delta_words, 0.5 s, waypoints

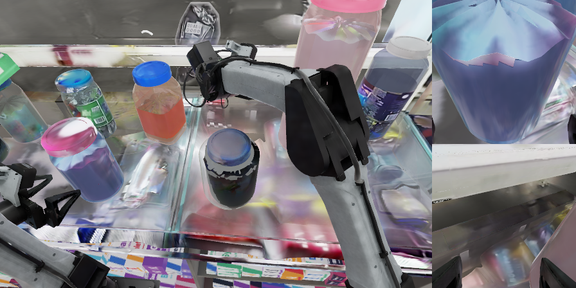R 93 369 597, 63 34 70, 77 -16 -61, 61. L -387 458 311, 42 34 84, 89 0 -45, 98. Camera 568, -3 72 69, 100 4 0

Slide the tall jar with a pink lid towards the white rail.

R right 68 down 102 away 45 tipaway 12 cw 15 tipleft 1 close 1 L right 1 up 1 away 1 tipaway 1
